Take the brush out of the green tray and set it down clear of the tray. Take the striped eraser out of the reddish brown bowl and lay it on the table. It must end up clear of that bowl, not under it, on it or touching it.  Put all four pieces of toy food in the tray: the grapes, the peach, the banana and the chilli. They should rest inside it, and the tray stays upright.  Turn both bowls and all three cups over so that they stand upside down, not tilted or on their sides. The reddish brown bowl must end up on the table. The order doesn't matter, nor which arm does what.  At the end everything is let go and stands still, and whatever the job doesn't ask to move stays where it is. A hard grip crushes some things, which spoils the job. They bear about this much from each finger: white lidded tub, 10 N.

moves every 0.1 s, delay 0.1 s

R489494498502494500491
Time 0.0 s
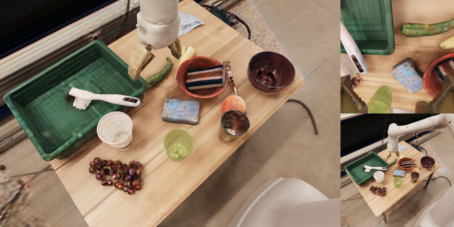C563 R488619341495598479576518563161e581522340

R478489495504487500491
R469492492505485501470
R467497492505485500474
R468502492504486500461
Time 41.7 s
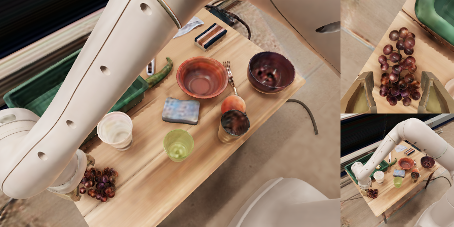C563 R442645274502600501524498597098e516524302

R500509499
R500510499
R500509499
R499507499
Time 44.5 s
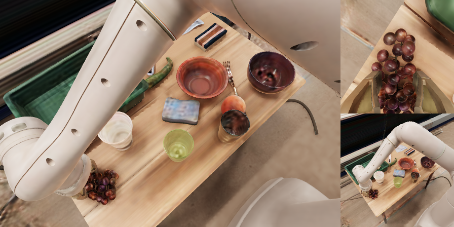C563 R443651273503600500524499597070e514526302

R502443498501508502490
R494443510501509502490
R488449521500509501490
R484465531500509501490
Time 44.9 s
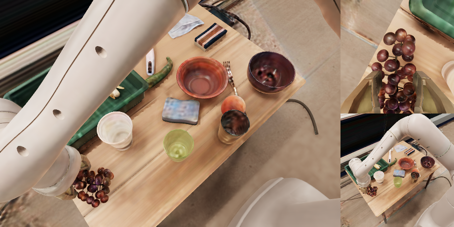C563 R443632273503600500534499594070e520518301

R483478534501507501490
R484487534501507501490
R485492533500507501490
R485495534500507500490
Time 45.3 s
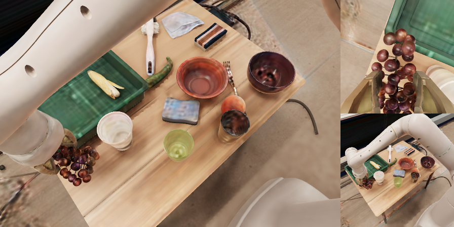C563 R436624284502600500543499590070e521517303

R485497535500507500490
R485499533500506500490
R485500534501507500490
R485501533501507500490
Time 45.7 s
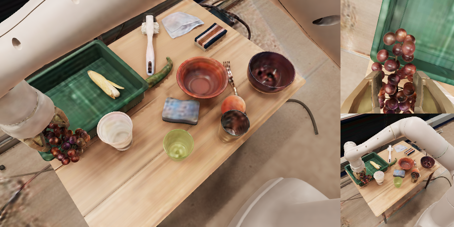C563 R429623297502600500551499586070e518522304

R485503532500506500490
R485505531500506500490
R485507531501506500490
R486511528501506500490
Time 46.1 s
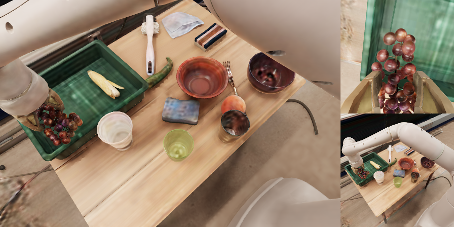C563 R422624309501600500558499581070e514530305

R487515527500506499490
R490522523500506499490
R491528519500507500490
R495528512500506500490
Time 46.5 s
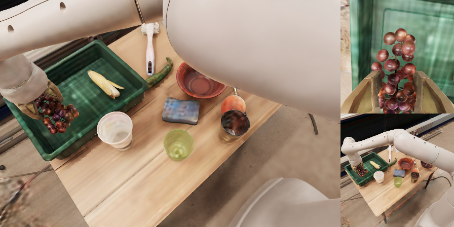C563 R416631318502600499565499576070e509541305

R498524507501505500490
R499519505501504500490
R499509504
R500507503
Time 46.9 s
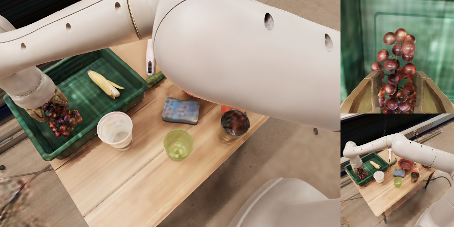C563 R415641320502600500570499572070e506549305

R499507503
R500508503
R500506503
R500504503
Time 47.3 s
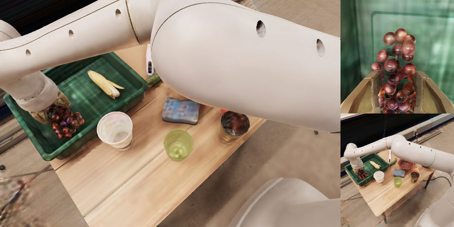C563 R415645321502600500570499572070e506551305

R500503502500501500490
R500503502
R500503502
R500502502
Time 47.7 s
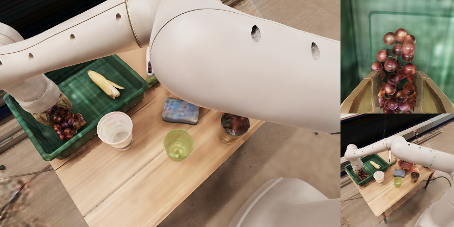C563 R415647321502600500570499571069e505553305

R499500502500501501515
R499499502500501501515
R500498502500501500513
R501498503
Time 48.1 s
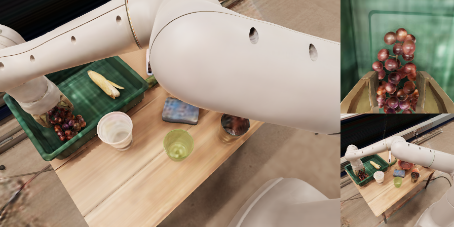C563 R415648321502600499571499571082e505554305

R501498503
R500498503
R501498503
R501498502
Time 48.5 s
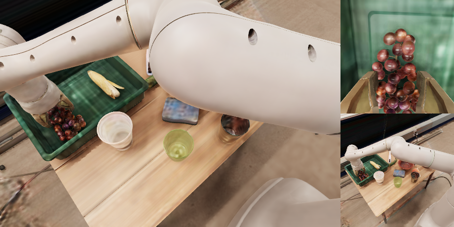C563 R415648321502600499571499571083e505554305

R501497502
R500497502
R500497502
R500496502
R500496502
R499496503
R499496503
R500497502
R501498502
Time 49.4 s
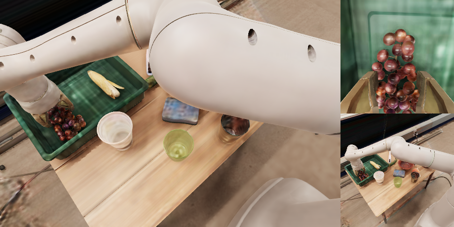C563 R415648321502600499571499571083e505554305

R501498502
R500497502
R500497502
R500481502
R500464502
R505455506501492501500
R512457510501484501500
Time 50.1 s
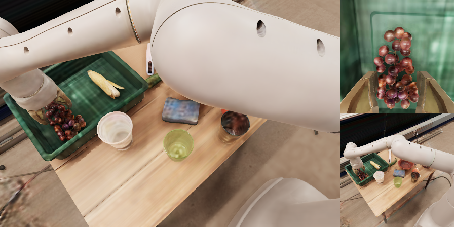C563 R415641321503600499569499573083e507549305

R522465516500483501500
R527473520500484501500
R519482516500491501500
R520485516500492501492
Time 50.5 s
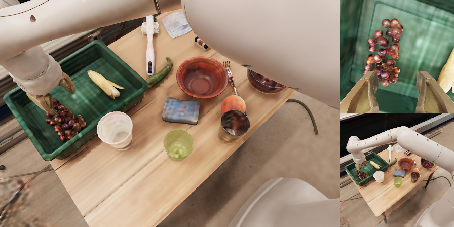C563 R424631325503600500549499587083e515537311

R527487517500486501492
R532486523501485501490
R532486523501485501494
R532489521500485501492
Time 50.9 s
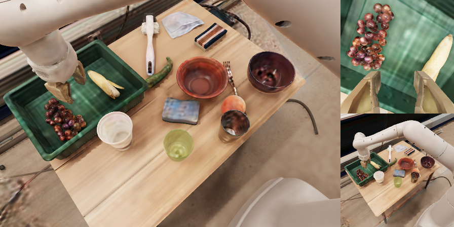C563 R434628330502600500530499595073e524530317

R532490522500486501494
R533491522500486500492
R533492521501485500495
R532493522501485501492
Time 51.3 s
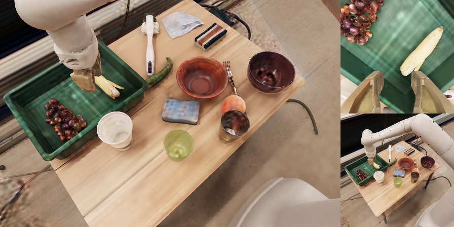C563 R447626337502600500506499600064e535525323

R532493522500485501494
R533494522500486501492
R533496521501486501494
R533497521501485501492
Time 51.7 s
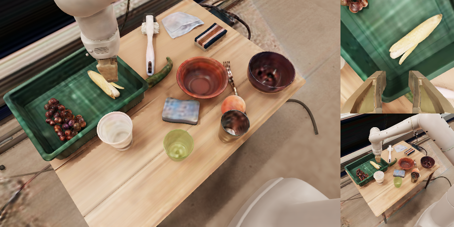C563 R459626344502600501482500598054e546521328

R533497521500485500494
R534498522500486500494
R533499521501486501500
R533500521501486501500
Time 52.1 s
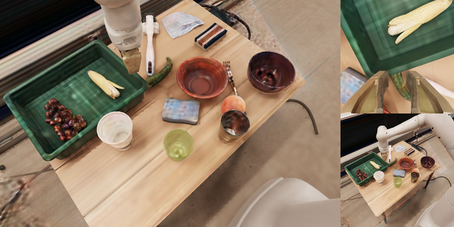C563 R472627351501600501459500591046e557519333

R533501521500485500500
R533504521500485500500
R533506520501486501500
R521503513501493500500
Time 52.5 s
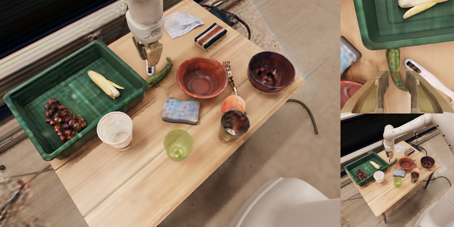C563 R484629358501600501438500578045e566519336

R518503511501494500500
R517506511501490500500
R520508513500492500500
R512505508500496500500
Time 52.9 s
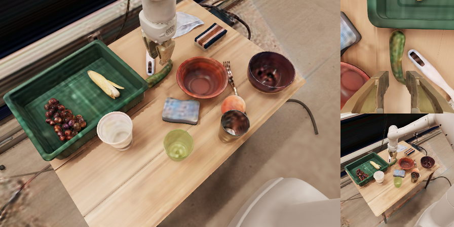C563 R491632362500600502428499569045e571519338

R509506505500496500500
R506508504500495500500
R507509505500496500500
R506507505501497500500
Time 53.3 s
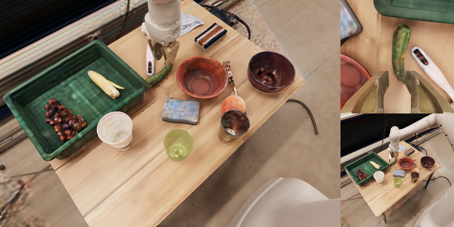C563 R494636364500600501423499564045e573521339

R506505504501497500500
R505504503
R505503504500498500500
R505504504
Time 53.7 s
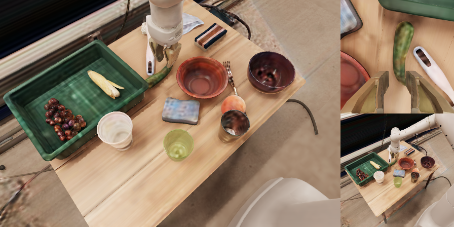C563 R495638364500600501420499560045e573522340

R504504504500498500500
R503502503
R502499503
R502498503
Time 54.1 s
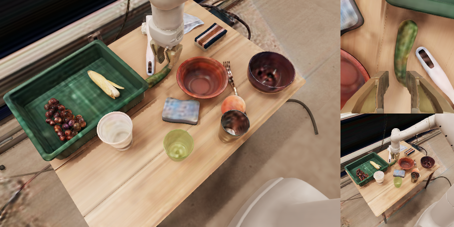C563 R496640365500600501419500558045e573523341

R502498503
R502498503
R501498503
R501498502
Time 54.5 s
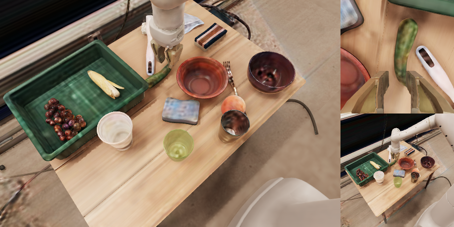C563 R496640365500600501419500558045e574523341

R500498501
hold
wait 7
R501510502500499500500
R502518503501498500500
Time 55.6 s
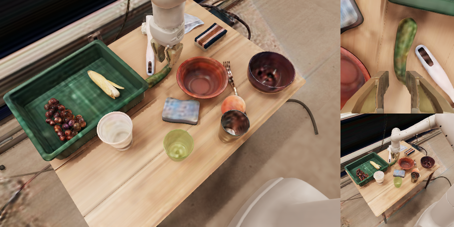C563 R496640366500600501419499558045e574523341

R503521503
R503513501
R501511500
R500512500499499500500
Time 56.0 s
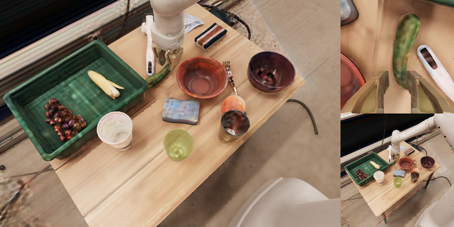C563 R496645367500600502418499557045e573526342

R501513500
R501511500
R501509500
R501508500
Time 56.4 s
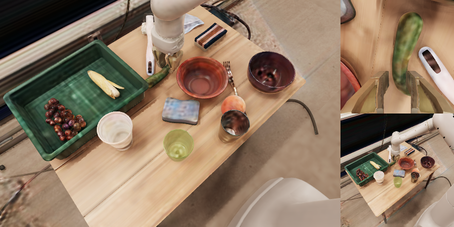C563 R496648367500600502417499556045e572528342

R500507500
R500508500
R500507500
R500505499500499500460
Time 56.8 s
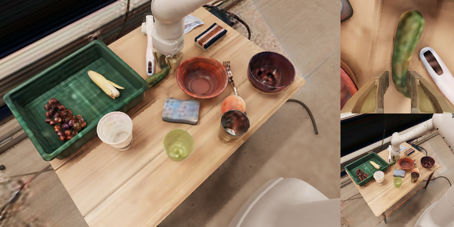C563 R497650367500600502417499556045e571529343

R500503499500499500460
R500503499500500500470
R500503499500500500475
R500502498500500500475
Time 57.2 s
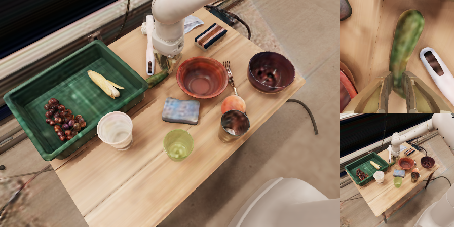C563 R497651367500600502417499556025e571529343

R500502498500500500476
R500502498
R500502499
R500502498
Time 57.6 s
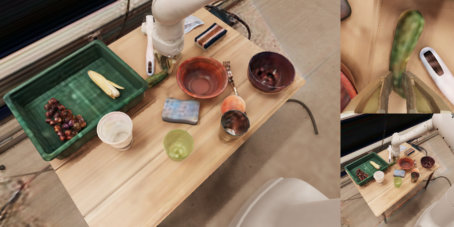C563 R497651367499600502417498556025e572528343

R500502498
R500502499
R500502498
R500502498
R500502499
R500502498
R502489500
R504476502
R504457505500506500490
R504447505500513500490
R492444502500515501490
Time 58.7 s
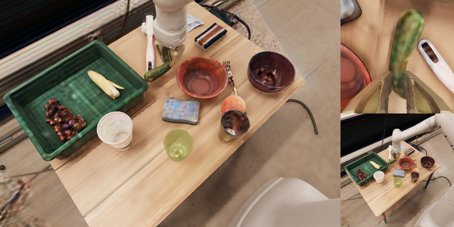C563 R498640368501600502421500561025e574523341

R483445498500514501490
R472459492501512501490
R466472489501510501490
R465484485500508500490
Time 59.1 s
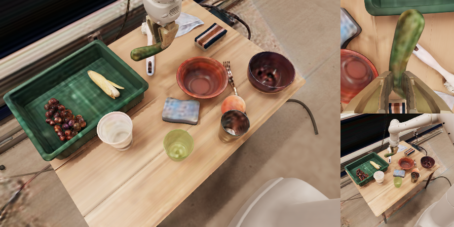C563 R492621366501600502436499577025e574515336

R465488485500508500490
R465493485500508500490
R466497484499508500490
R466500484499508500490
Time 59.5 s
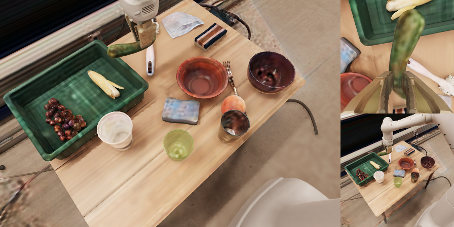C563 R478615361501600502447498585025e564515333

R466500484500508500490
R466502484500508500490
R466503484499508500490
R467504484499508499490
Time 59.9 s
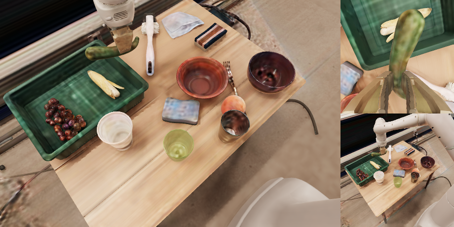C563 R465614355500600502459498591025e554518330

R467505483500508499490
R467507483500508500490
R467508483499508500490
R468510484499508500490
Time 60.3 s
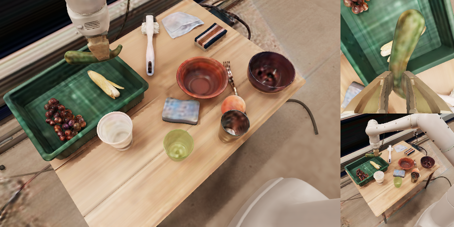C563 R452615350501600502471498596025e542522326

R468512484500508499490
R469516484500508499490
R469519484499507500490
R474524486499508499490
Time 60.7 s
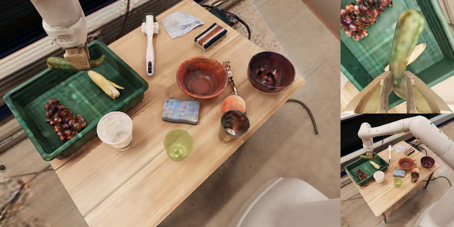C563 R439619344501600502484498599025e531529322

R477528487500508499490
R483533489500508499490
R488535492500508500490
R493535496500507500490
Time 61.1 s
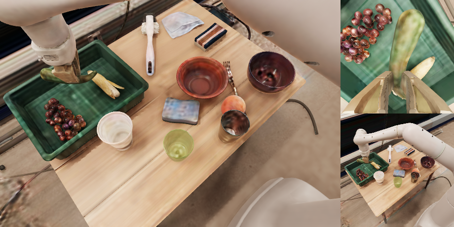C563 R431629340501600501497499600025e522537319

R497530497500506499490
R499525498500505499490
R499515498
R499512499
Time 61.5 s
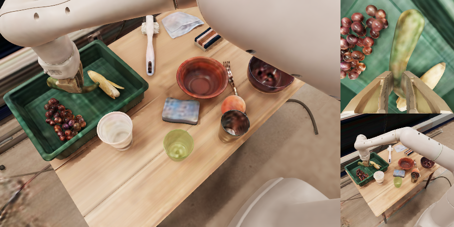C563 R429639339501600501506499600025e519543318

R499512499500501500490
R500514499
R500512499
R500510499
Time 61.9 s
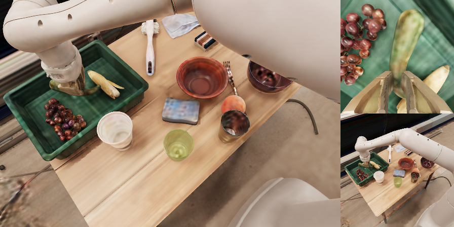C563 R429643339501600501507499600025e518545318

R499509499500501500490
R499508499
R500508498
R500508498
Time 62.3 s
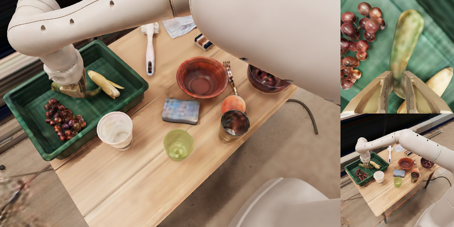C563 R429645339501600501508499600025e518547318

R500507498499500500515
R500505498499500499515
R500503499500500500512
R500503499
